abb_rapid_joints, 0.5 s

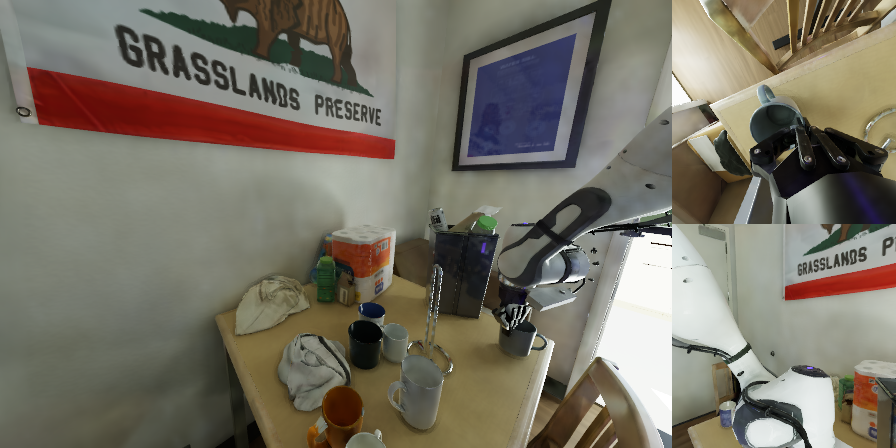R joints -13 23 -16 -128 5 151 -13, 468 -281 85, -3 -5 -100, 36 93 -6, 6. Camera 344 507 544, 77 -60 -21, -61 -79 1
MoveAbsJ [-13.3,22.9,-16.3,-128.3,4.7,150.8,-12.7], vmax, fine, tool0;
g_MoveTo 6.4;

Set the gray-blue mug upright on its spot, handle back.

MoveAbsJ [-13.4,23.5,-16.2,-128.8,4.9,151.8,-12.8], vmax, fine, tool0;
g_MoveTo 0.0;
